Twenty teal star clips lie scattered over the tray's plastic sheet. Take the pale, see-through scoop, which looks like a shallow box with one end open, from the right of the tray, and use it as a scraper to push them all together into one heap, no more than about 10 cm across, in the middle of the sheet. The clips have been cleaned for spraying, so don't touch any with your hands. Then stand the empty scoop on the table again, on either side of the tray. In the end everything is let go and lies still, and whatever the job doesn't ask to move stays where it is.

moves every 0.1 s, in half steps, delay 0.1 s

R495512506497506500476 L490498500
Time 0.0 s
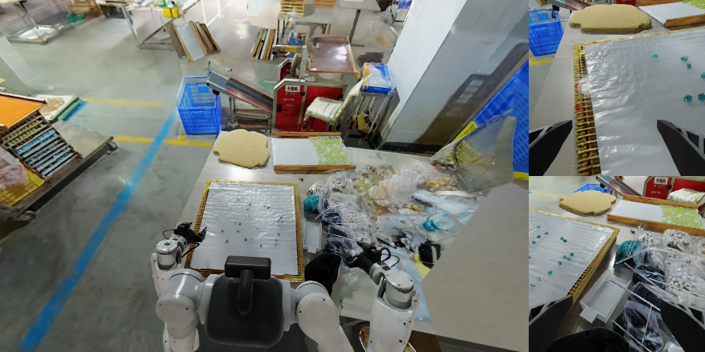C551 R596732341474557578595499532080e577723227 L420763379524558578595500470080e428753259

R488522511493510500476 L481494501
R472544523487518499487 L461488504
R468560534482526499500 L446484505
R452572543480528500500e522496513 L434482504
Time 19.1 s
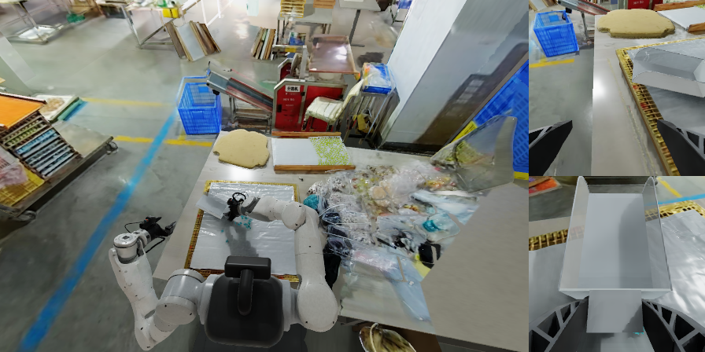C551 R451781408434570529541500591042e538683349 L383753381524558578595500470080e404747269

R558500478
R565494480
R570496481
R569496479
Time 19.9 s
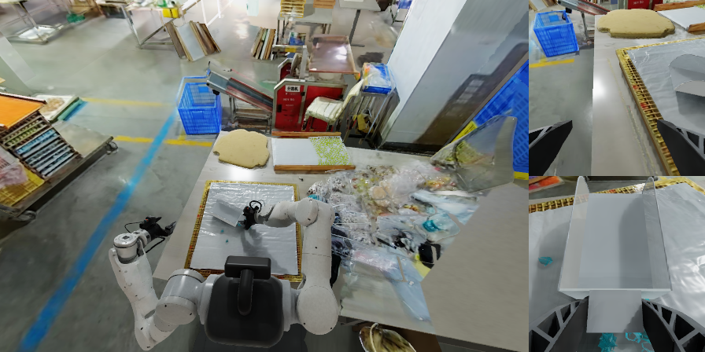C551 R474782397434570528540500592042e549673347 L383753381524558578595500470080e404747269

R540498490
R518484497
R505472504
R507462485498500497490
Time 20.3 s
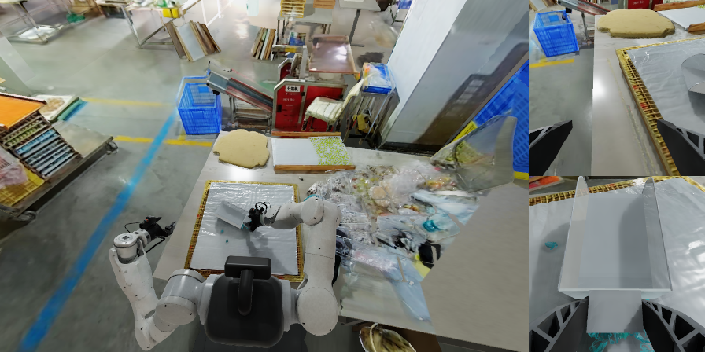C551 R479781395435570528540500591042e553669346 L383753381524558578595500470080e404747269

R517462463495500496490
R535472425491500491490
R550484402489500488490
R552488388486498488490
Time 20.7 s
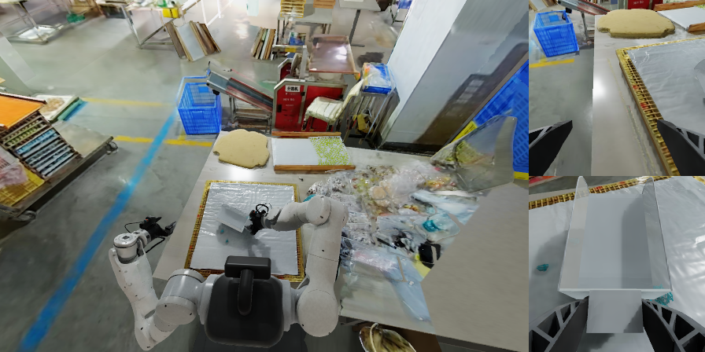C551 R483776384438575524540503592042e556661342 L383753381524558578595500470080e404747269

R551486391486500488490
R540486416490500490490e542470469
R529488442492500493490e539482476
R512488476
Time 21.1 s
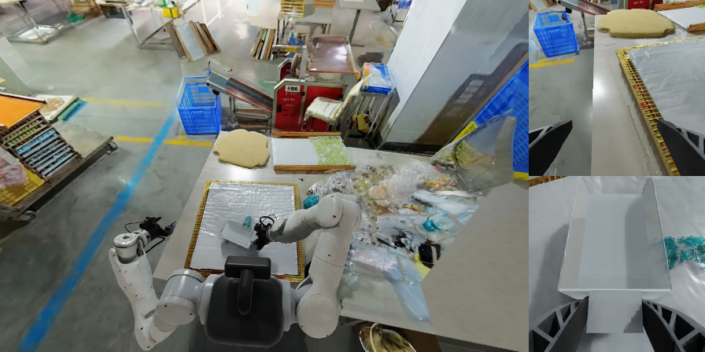C551 R492775365445581517539508592042e561653337 L383753381524558578595500470080e404747269

R505494494
R504498502
hold
hold
hold
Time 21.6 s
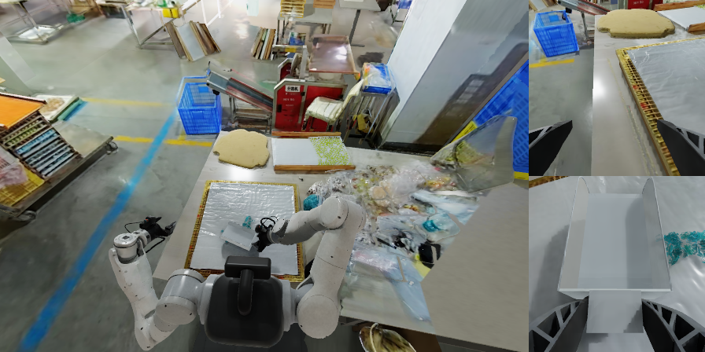C551 R493774362445582516540509591042e564652335 L383753381524558578595500470080e404747269

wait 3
R502516499
R502534499
R507540510
R510534520
